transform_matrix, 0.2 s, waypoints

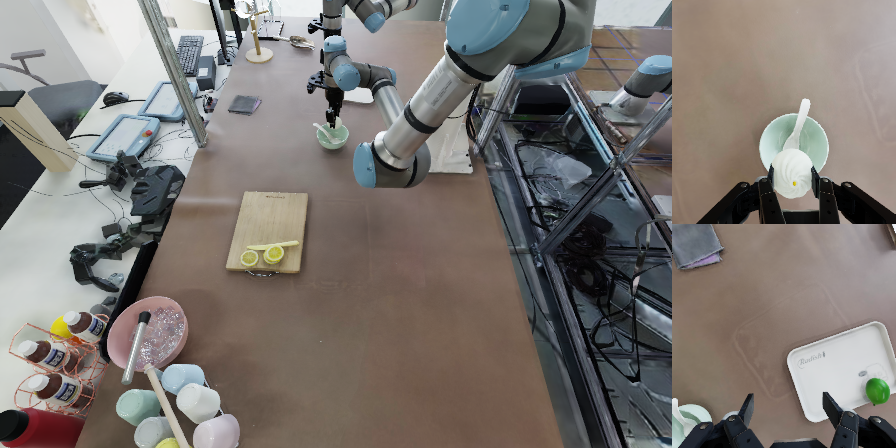R 448 -327 181, 0 0 -100, -50 -87 0, 88. L 425 -23 124, 1 0 -100, -27 -96 0, 49. Camera 375 1112 1012, 2 -58 -81, -100 -4 1
right matrix: 0.869 -0.495 0.005 0.448 -0.495 -0.869 -0.003 -0.327 0.006 0.001 -1.000 0.181; gripper: 0.088
left matrix: 0.963 -0.269 0.005 0.425 -0.269 -0.963 0.002 -0.023 0.005 -0.003 -1.000 0.124; gripper: 0.049

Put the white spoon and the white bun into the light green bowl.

right matrix: 0.868 -0.497 -0.006 0.448 -0.497 -0.868 0.001 -0.333 -0.005 0.002 -1.000 0.182
left matrix: 0.963 -0.270 0.010 0.423 -0.270 -0.963 -0.001 -0.024 0.010 -0.001 -1.000 0.124; gripper: 0.009
